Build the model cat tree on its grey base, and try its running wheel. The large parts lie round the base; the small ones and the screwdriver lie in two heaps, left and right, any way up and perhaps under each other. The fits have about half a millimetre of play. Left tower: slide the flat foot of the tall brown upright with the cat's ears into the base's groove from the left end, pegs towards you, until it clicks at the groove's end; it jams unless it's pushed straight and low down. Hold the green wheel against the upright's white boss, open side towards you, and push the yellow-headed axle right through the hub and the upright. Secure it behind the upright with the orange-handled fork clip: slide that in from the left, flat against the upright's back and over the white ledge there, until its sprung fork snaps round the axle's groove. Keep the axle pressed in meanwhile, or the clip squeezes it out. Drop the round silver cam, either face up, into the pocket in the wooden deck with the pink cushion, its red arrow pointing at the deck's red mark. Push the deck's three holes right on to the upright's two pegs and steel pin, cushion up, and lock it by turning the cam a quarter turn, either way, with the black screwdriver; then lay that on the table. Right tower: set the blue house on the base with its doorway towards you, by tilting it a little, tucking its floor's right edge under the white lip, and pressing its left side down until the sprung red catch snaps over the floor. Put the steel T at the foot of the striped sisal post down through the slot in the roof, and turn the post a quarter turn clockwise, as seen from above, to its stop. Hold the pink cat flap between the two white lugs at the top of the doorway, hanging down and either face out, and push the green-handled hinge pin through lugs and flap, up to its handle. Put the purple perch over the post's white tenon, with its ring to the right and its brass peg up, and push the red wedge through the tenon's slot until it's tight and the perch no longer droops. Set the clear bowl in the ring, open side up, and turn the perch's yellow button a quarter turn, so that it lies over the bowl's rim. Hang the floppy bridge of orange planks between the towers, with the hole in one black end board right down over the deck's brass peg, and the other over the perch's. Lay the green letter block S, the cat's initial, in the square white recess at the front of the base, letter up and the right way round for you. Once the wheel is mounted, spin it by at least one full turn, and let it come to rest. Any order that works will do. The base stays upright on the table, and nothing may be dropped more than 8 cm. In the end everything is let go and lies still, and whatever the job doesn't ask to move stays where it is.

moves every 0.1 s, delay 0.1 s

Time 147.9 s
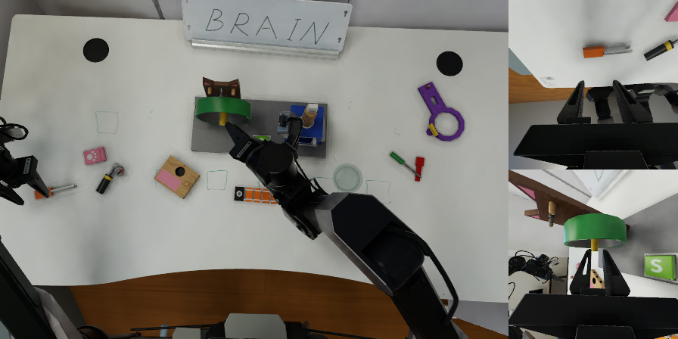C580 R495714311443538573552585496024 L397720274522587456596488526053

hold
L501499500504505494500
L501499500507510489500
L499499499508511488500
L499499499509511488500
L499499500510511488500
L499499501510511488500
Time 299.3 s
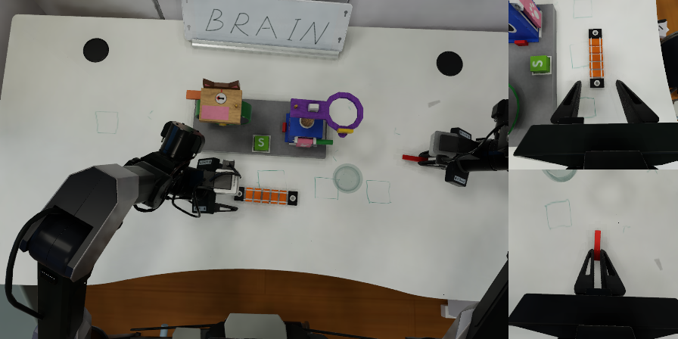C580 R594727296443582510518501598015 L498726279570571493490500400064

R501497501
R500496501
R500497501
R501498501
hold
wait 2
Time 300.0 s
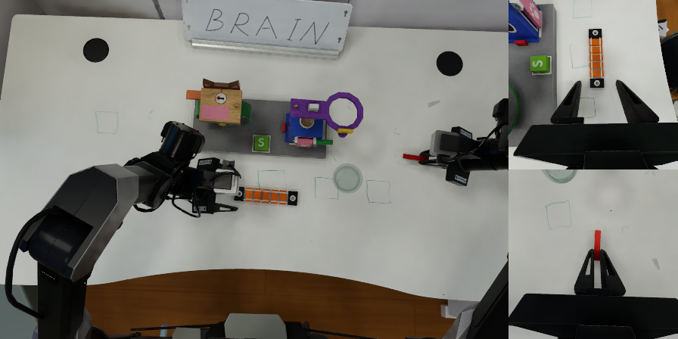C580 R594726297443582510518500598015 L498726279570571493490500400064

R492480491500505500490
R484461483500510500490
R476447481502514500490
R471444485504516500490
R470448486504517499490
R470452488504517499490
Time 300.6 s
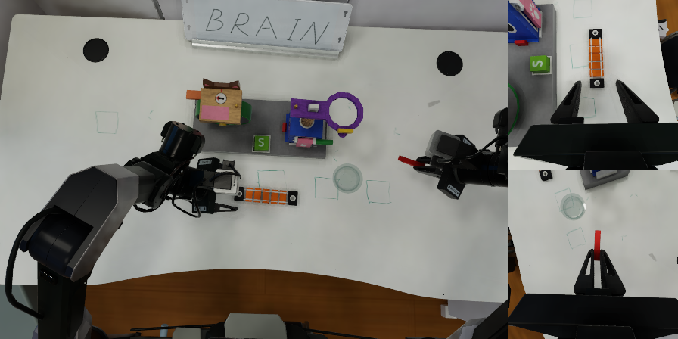C580 R585709290446582522542503591015 L498726279570571493490500400064

R469457490504517500490
R469462491504517500490
R470467493503517500490
R469470495503517500490
R469474498503517500490
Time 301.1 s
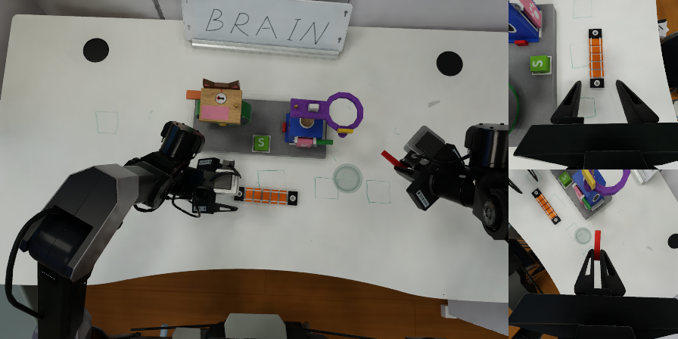C580 R570693287458582539570502571015 L498726279570571493490500400064

R468478499503516501490
R469483501502516501490
R469486502502517501490
R468489505502517501490
R467493507501517501490
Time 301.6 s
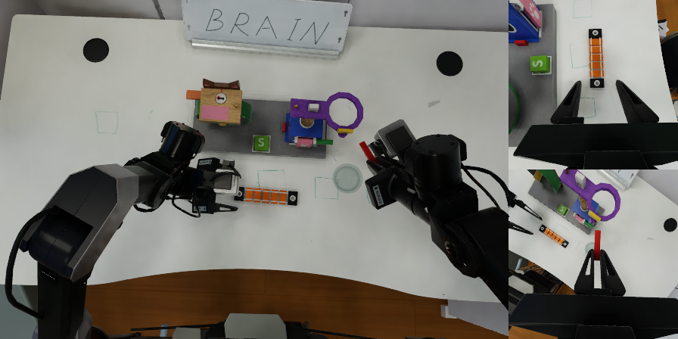C580 R556684288474580553590501544015 L498726279570571493490500400064

R468501509500516500490
R468507511499516500490
R468513513499517500490
R470516514499515499490
R478516510498510499490
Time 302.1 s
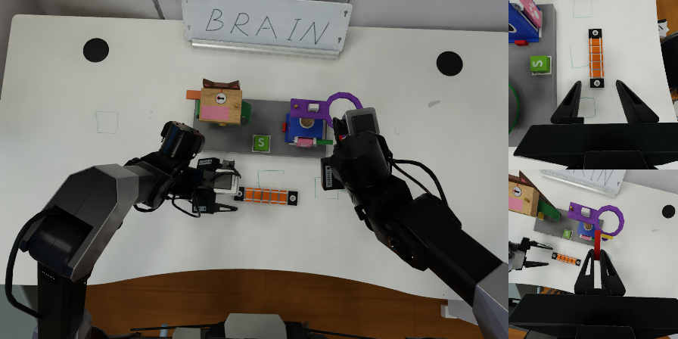C580 R542683294490579561599502512015 L498726279570571493490500400064

R485517510498506499490
R489516510499506499490
R490514509500505499490
R491514506499504499490
R494512505499504500490
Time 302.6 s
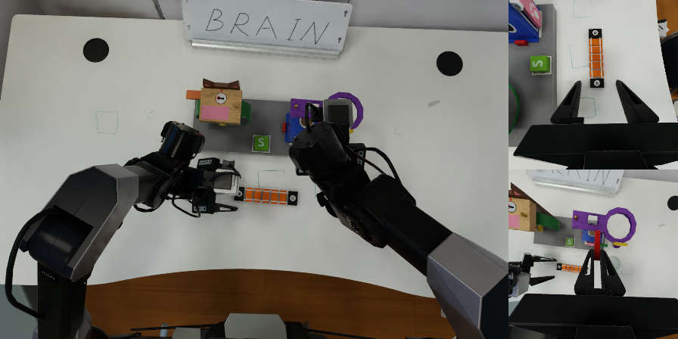C580 R536688299498579561600502501015 L498726279570571493490500400064

R495509505
R495508504500502499490
R495508504500503499490
R494509504499503500490
R496508503
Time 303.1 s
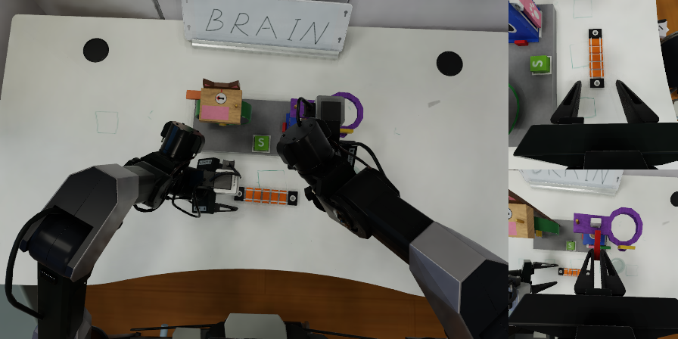C580 R534691301501579561600502496015 L498726279570571493490500400064

R498505502
R499503501
hold
R500502500
R500502500
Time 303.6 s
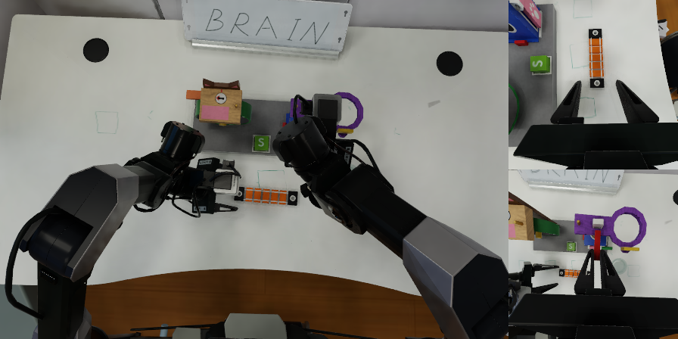C580 R533692302501580561600502495015 L498726279570571493490500400064

hold
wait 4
R500501501
R500501503
R501501503
hold
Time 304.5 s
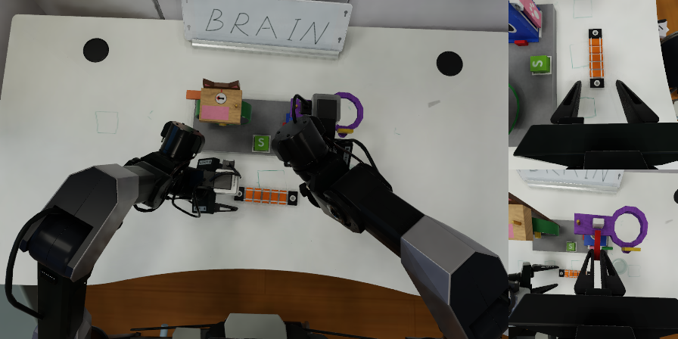C580 R533693302502580560600502495015 L498726279570571493490500400064

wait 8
R500500501
R501500502
R501501503
R501501503
R500500503
R500500504
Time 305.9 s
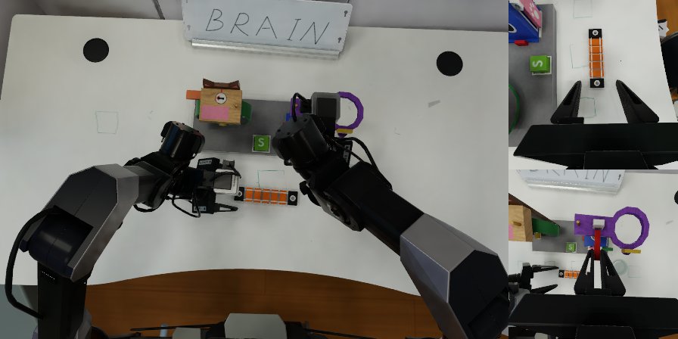C580 R533693303501580560600502495016 L498726279570571493490500400064

R501500506
R501501507
R501501506
R501501503
hold
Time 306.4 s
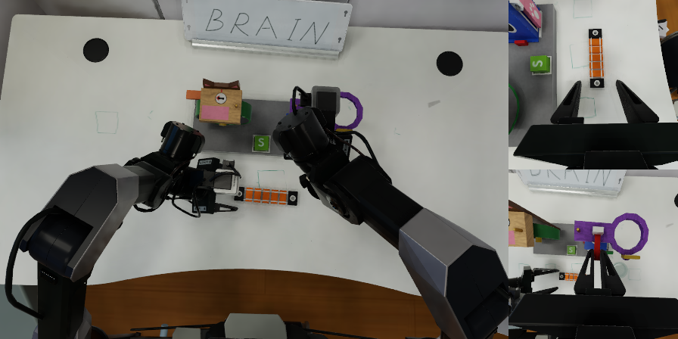C580 R533693305501579561600502495016 L498726279570571493490500400064

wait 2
R500500503497501499490
R500501506496502498490
R499501507498502499490
R499502505498501499490
R500501504497500499490
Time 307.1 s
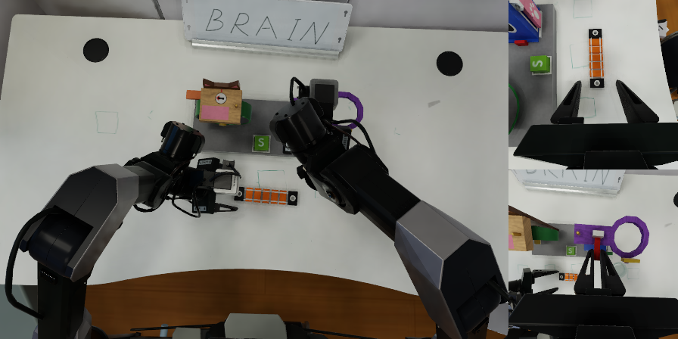C580 R533693307503582558600500494016 L498726279570571493490500400064

R500501505
R500501506498500500490
R500501505497500500490
R501500505497500500490
R500501503
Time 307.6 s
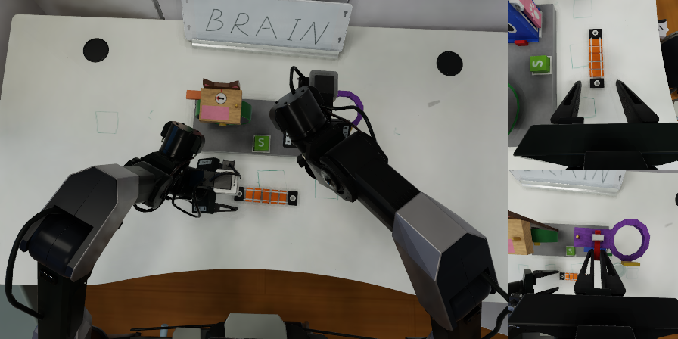C580 R533693309503584554600500494016 L498726279570571493490500400064

R500501502
hold
hold
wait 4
R501501500500500500514
R500501500500500500509
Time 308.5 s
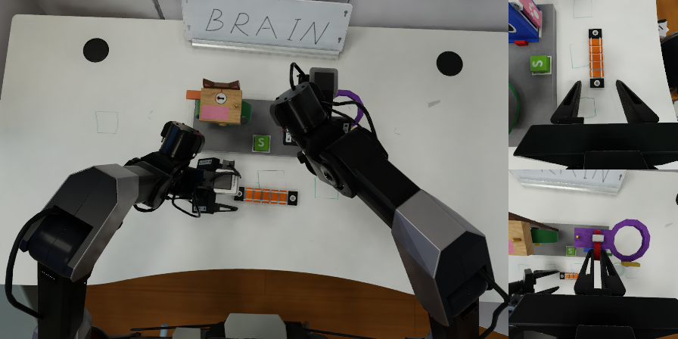C580 R533693309503585553600500494016 L498726279570571493490500400064

R500500501500500500506
hold
hold
R499498499
R499486494
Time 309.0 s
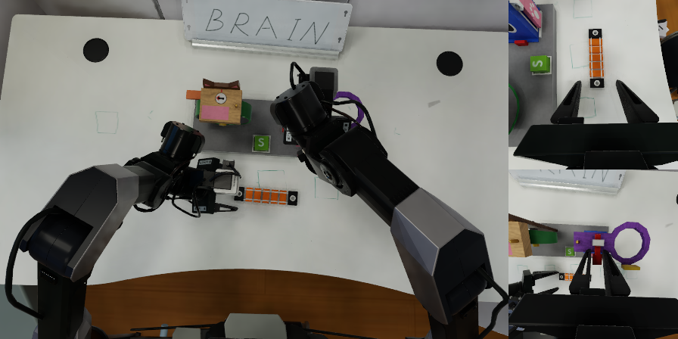C580 R533693310503585553600500494024 L498726279570571493490500400064

R500475490
R499478494
R498486498
R500496500
hold
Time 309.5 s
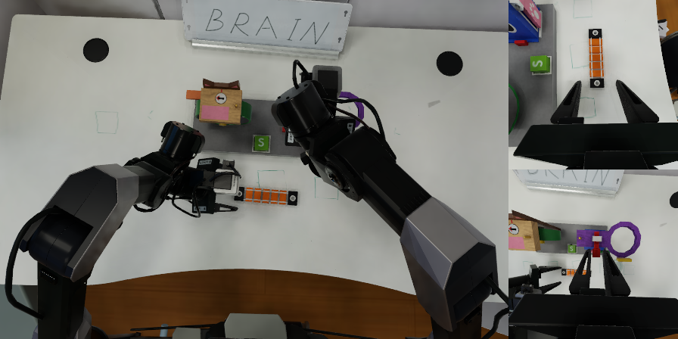C580 R533687308503585553600500495024 L498726279570571493490500400064

hold
R500495485501494501540
R499491471502486501540
R499488472502488502527
R500488475503487504507
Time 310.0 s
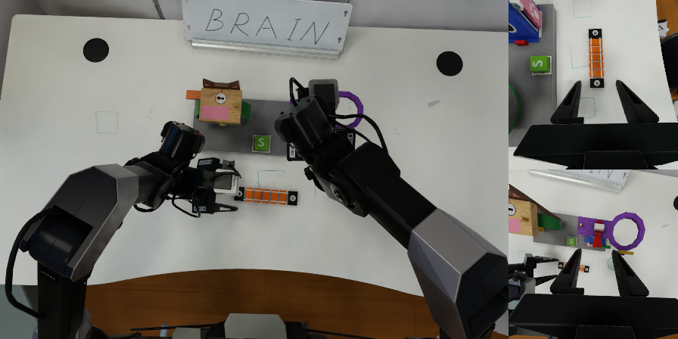C580 R533687301498585553600499505060 L498726279570571493490500400064

R499493474503483503500
R502500470502481502500
R499500473503480504500
R500503476503481504500
R501505477503481503500
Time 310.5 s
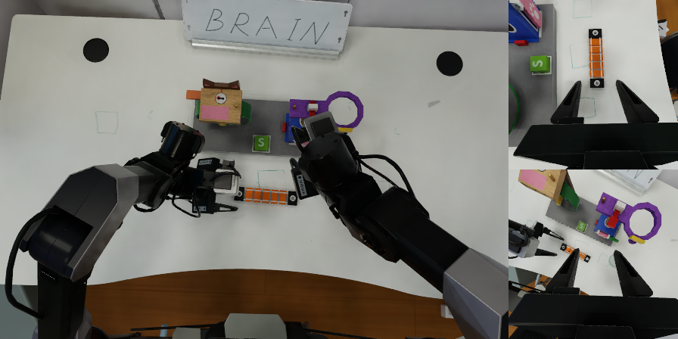C580 R531687289477582552593503536064 L498726279570571493490500400064

R501509479503481503500
R501511481503482503500
R502514484502482502500
R501516485502481502500
R501519488502482503500
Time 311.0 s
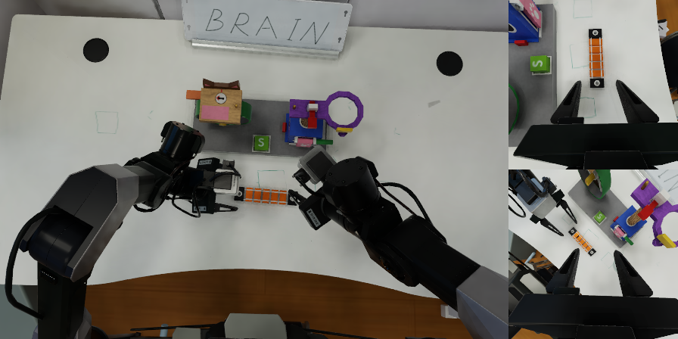C580 R529693280456578544574504567064 L498726279570571493490500400064

R501521488502482502500
R502524490502482502500
R501528491501481502500
R502532494501482501500
R501534495501482501500
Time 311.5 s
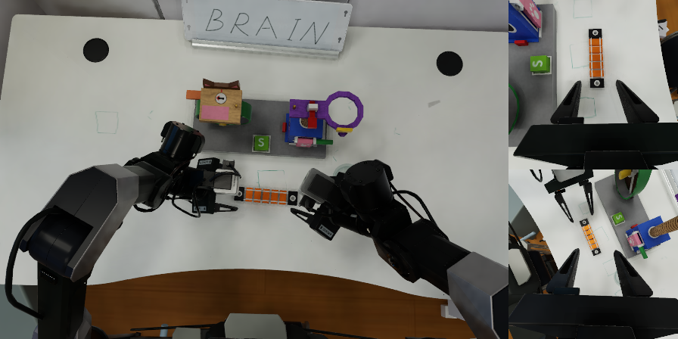C580 R528702275439573530546502589064 L498726279570571493490500400064

R501537497500482501500
R501537499499484500500
R501529501499490500500
R500523503499493500500
R500519504500494500500
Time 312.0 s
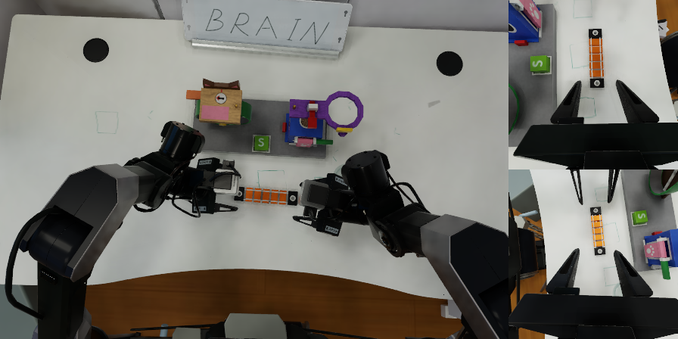C580 R528716273432572514521501598064 L498726279570571493490500400064

R500517505500494501500
R500515503500495501500
R500513504500497500500
R500510503500497500500
R500509503500497500500
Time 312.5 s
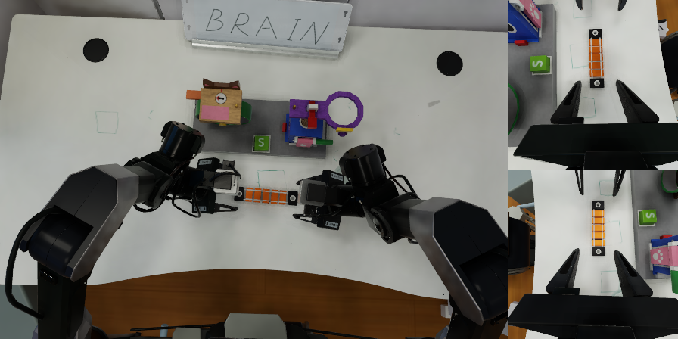C580 R528722275430571509512500599064 L498726279570571493490500400064

R500509503500497500500
R500509502499497501500
R500507502
R501504501
hold
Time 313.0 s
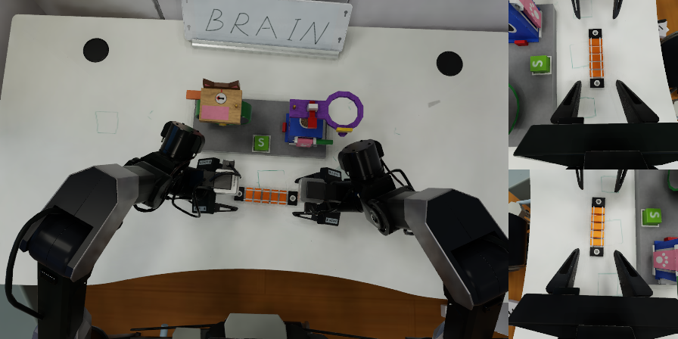C580 R528725276429571506508500600064 L498726279570571493490500400065

hold
hold
R498510500500500500480 L502509499500499499479
R495520500500500499480 L505518499500499499479
R495524499499500499489 L505522497499500500489
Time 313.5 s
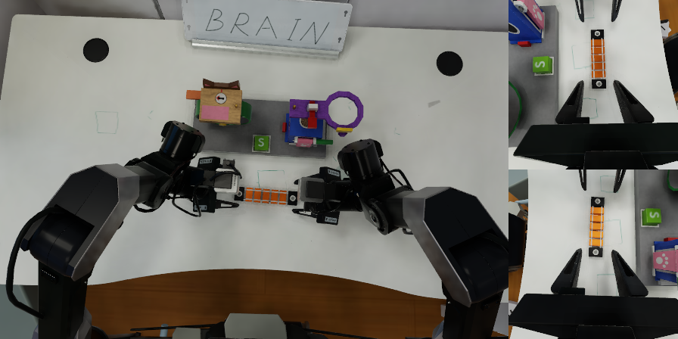C580 R528727277429570507508499600051 L498727280571571495491501400051

R497522498 L503521496
R498513497 L502513497
R499506498 L501507497
R499502499 L501502498
L501501498
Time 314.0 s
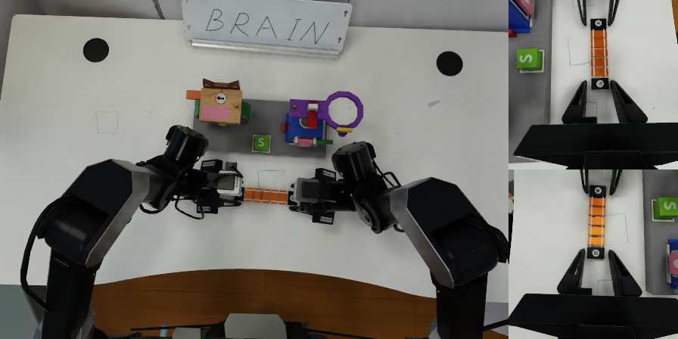C580 R527733277430571506509500600045 L499733279570571494492500400044

R500501499500500499460 L501501498500500500460
R500501499500500499460 L501501498500500500460
R499500500500500500470 L501500498500500500470
R499500500500500500471 L501500499499500500472
R500501499500500500471 L501500499499500500472
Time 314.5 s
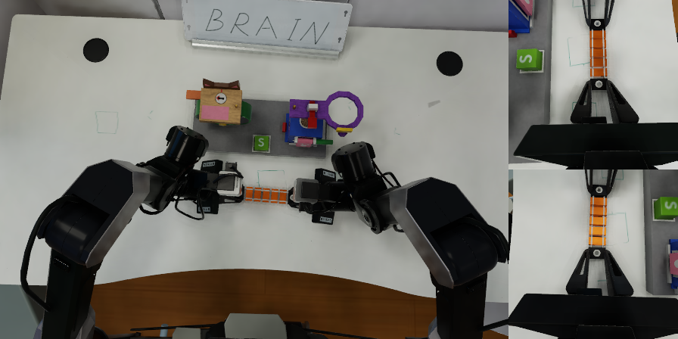C580 R527733277430571506509500600030 L499733279571571494492500400029

R500501499500500500471 L501500500500500500472
R499491500 L501491500
R498482500 L502481500
R498474501 L502474501
R497469506503500501490 L502470505
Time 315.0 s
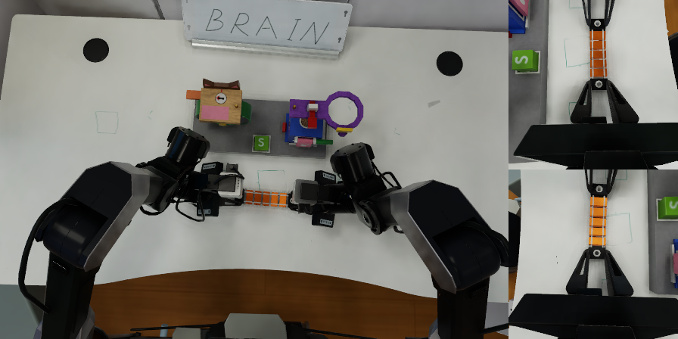C580 R527731275431572504509503600030 L499731278570571492492497400029

R498478506503500501490 L501479505
R499488504503500501490 L500489504
R500496502 L499495503
R500498502 L499497502
R500497503 L499498502
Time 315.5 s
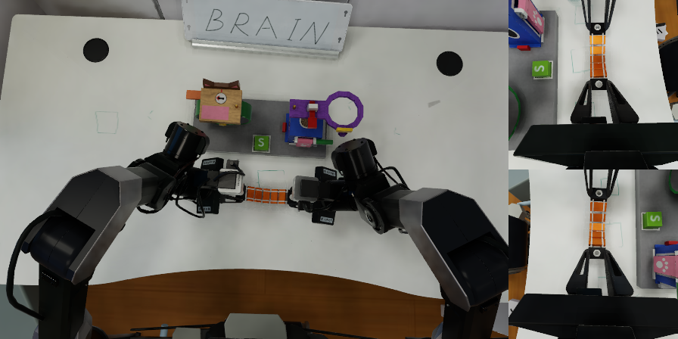C580 R526725276430572505509501600030 L500725278571571493492499400029

R501497502 L499498502
R501498502 L499498502
R500498502 L499499501
hold
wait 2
R500480494501499501490 L500480494501500500490
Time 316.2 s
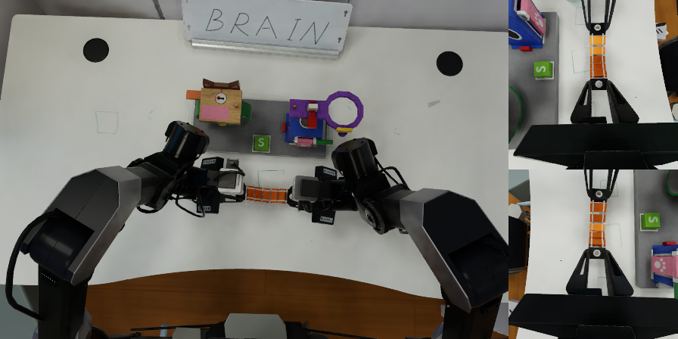C580 R526724277430571506509501600030 L500724279571571494491499400030

R500460488502499500490 L500460488502499500490
R499444491504499501490 L500443491504499499490
R497440494505499502490 L499438494505498499490
R496440504505499502490 L499439503506499499490
R496441510505498501490 L499439511506498499490
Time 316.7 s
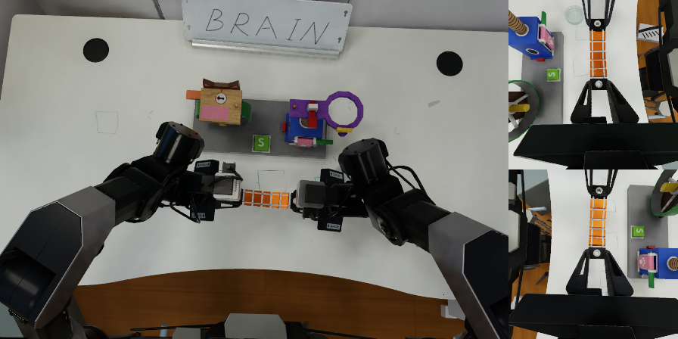C580 R526706273431572506508499600030 L499706275570572496493501400030

R495448525506498501490 L498446524506498499490
R495455534506498501490 L497454533506498499490
R495472539505498501490 L497471540505498499490
R496487539503498500490 L498487540503498500490
R497498535 L498498535
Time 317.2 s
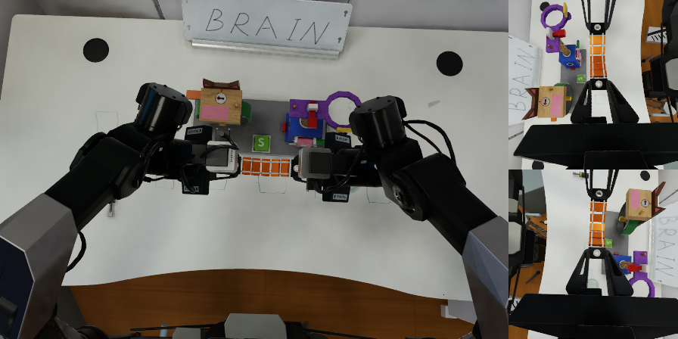C580 R525684286430570511505489599030 L499684287570571504495511401030

R497504535500499500490 L498505536500499500490
R497508535 L499509536
R497510533500499500490 L499511534500499500490
R498510521 L500511522
R498510517 L500511518
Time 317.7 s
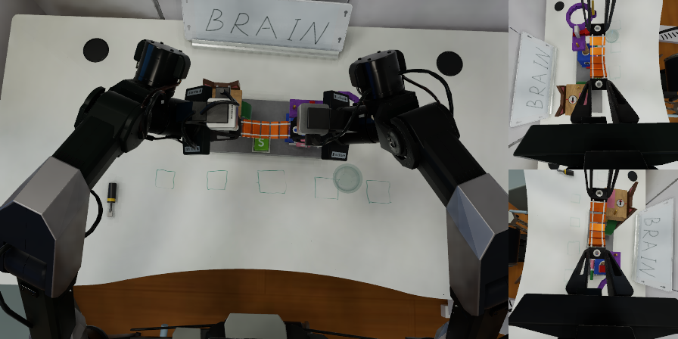C580 R524684302430570512504486599030 L499683303570571507496514401030

R499509516 L500510517
R499508516 L499509518500499500490
R499509513499499500490 L499510515
R499508510 L499509512
R499507509 L500508510
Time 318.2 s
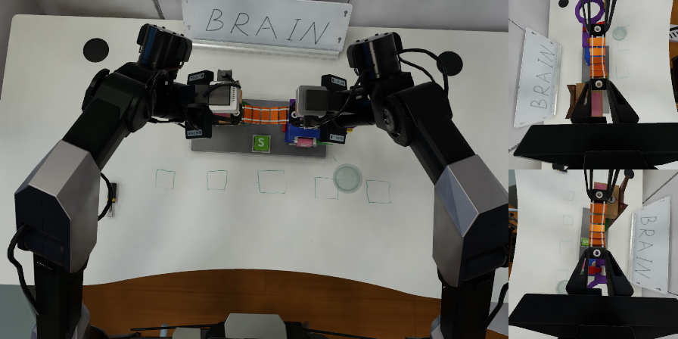C580 R524686309430571512503486599030 L499686310570571508497514401030

R499506507 L500507509
R500506507 L499506509
R500506507500500500490 L499506509500500500490
R499506506 L499507508
R499504503 L500506505
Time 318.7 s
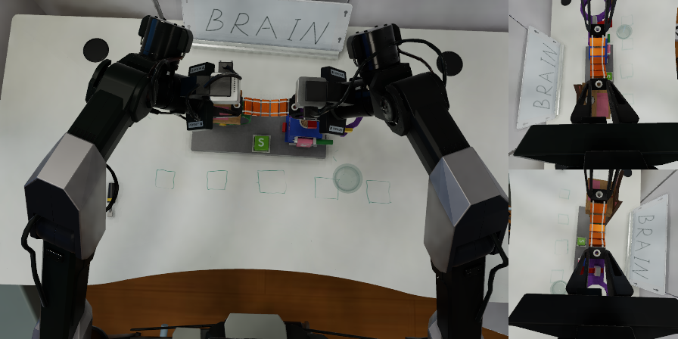C580 R524688313430570512503486599030 L499687313570571508497514401030

R500503501 L499504502
R500503499 L499503501
R500503499 L499502501
R500502500 L499502501
L499502501
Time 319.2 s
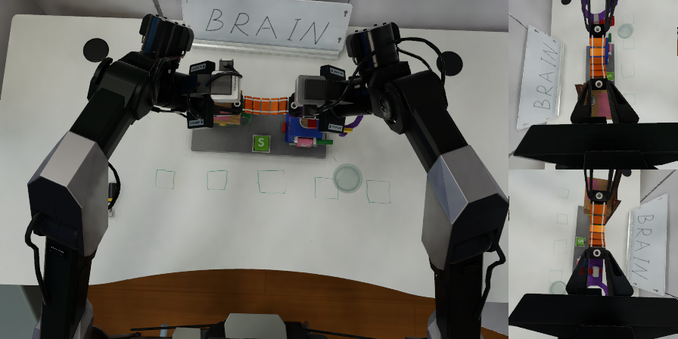C580 R524688313430570512503486599030 L499688314570571508497514401030

R500502499
hold
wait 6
R500502501 L499503501
R501504502500499501490 L498506501500499501490
R501504502 L498506501
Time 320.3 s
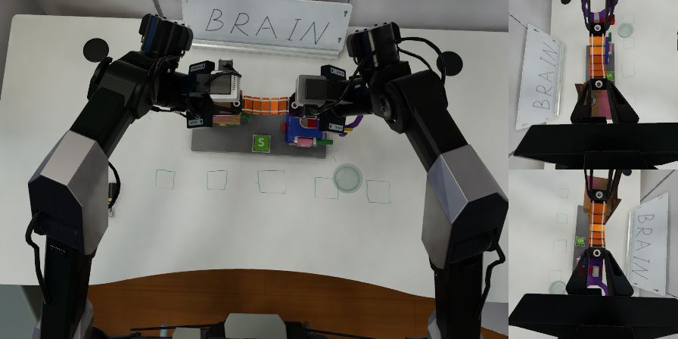C580 R525689314430570512503486599030 L499688314570571508497514401030

R500502501 L499503500
hold
hold
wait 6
R498500500 L502499499
R495499500 L503499498
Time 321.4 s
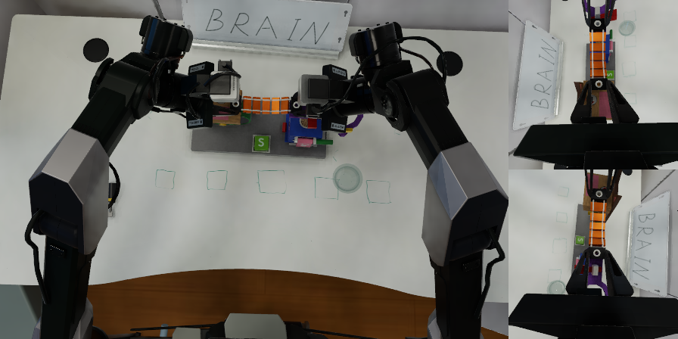C580 R525690314430570512502486599030 L498690315570571508498513401030

R496499500 L502499498
L501499499
hold
hold
hold
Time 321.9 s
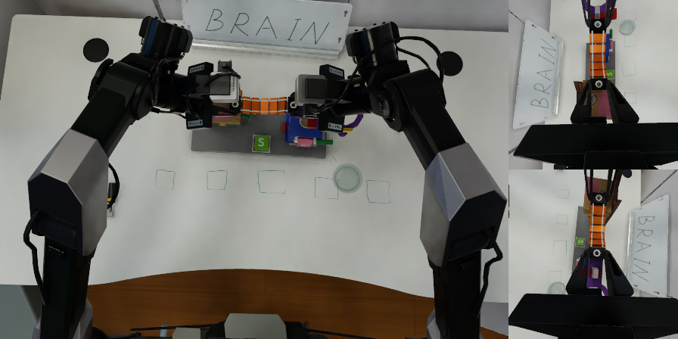C580 R524689314429570511502486599030 L498690314569572508498513401030

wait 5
R502501501 L500501500
R504502503 L501502500
R503504502 L501503500
R502505501 L500505500
R501506500 L499507500
R501506500 L499507499
R501503500 L499505499
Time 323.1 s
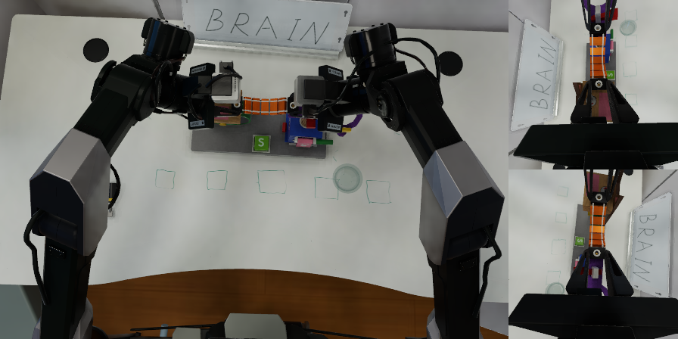C580 R524692314430570511502486599030 L499691315570571508498513401030

L499502499
hold
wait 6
R501501500497500501490 L499502500499501500490
R501503501494500501490 L499503500497501500490
R501504502495501501490 L500505500496501500490
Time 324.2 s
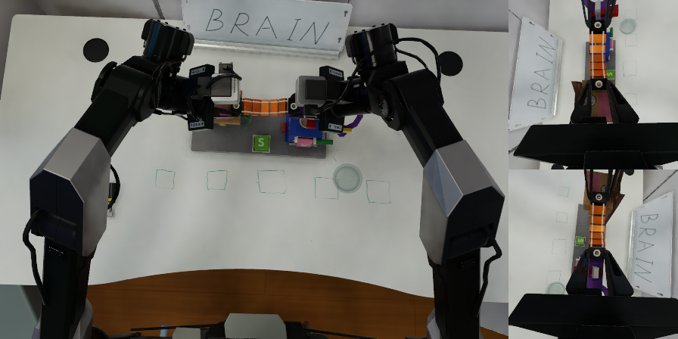C580 R524691314429570510501487599030 L499692314569572508499512401030

R500509502497501500490 L500507501496501500490
R501507502 L500507500
R500503502 L501505500
R500503501499500500514 L501503499
R500502501500500500514 L500502499
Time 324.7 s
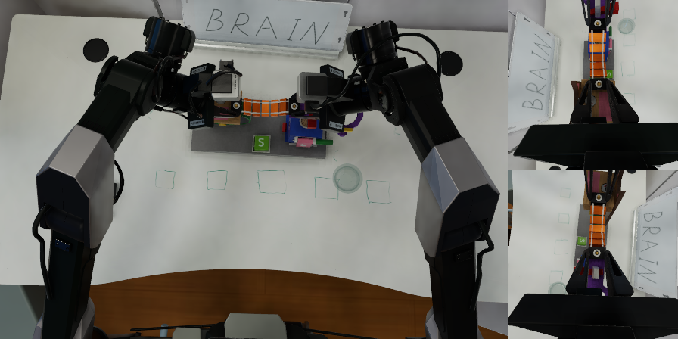C580 R525692314428569508502491600030 L499693315569572505498509400030

R500502500500500500511
R499501499
R499501498
hold
hold
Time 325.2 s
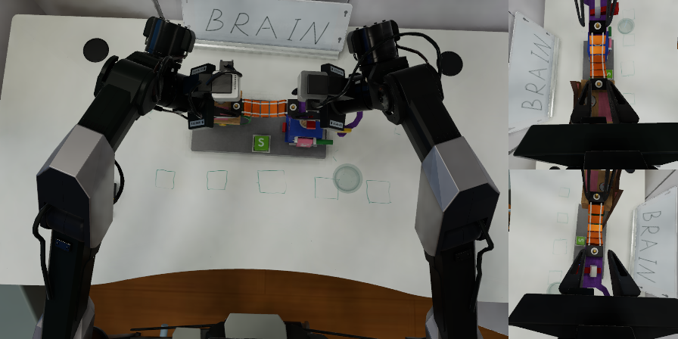C580 R525692315428569508502491600042 L499693314569572505498509400030

R500489499 L500500500500500500514
R500480500 L500500500500500500509
R499479502 L501500500500500500507
R499490503
R499502501
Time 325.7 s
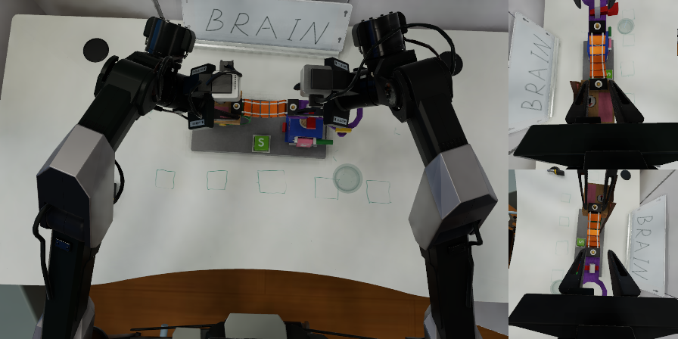C580 R525685315428569509503489599042 L499693314569572504497508400038

R499505500 L494498499
R500503500 L490496498
L488494499
L489492500
L491492500
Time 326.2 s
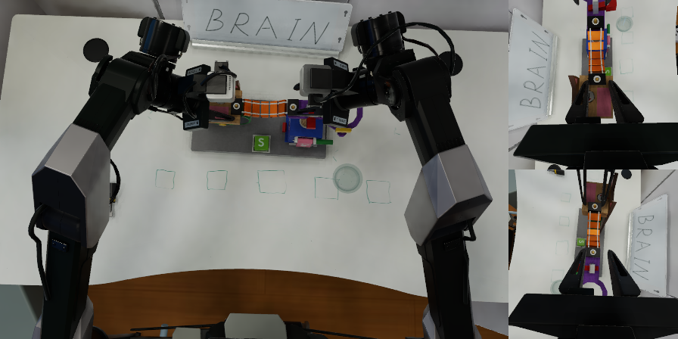C580 R525686315428569508502491600042 L496693314569572504497508400038

L492492499
L492493499
L492493499
L494495500
L497496500
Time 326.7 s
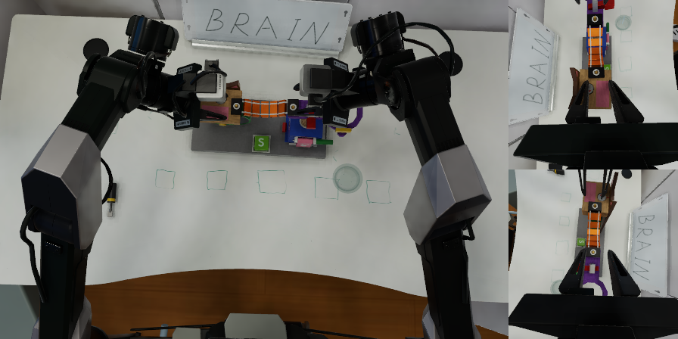C580 R525686315428569508502491600042 L493691314569572504497508400038

L499497500
L499497500
L499497500
L499498500
L500498500
hold
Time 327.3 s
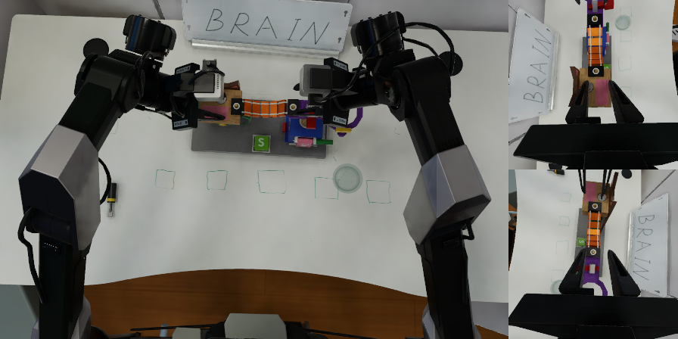C580 R525686315428569508502491600042 L492691313569572504497508400038

hold
hold
hold
R501497490500500499540 L494494496499494500522
R502497486500500499540 L494495496499494500522
R507489472499501498540 L489487493500492501512
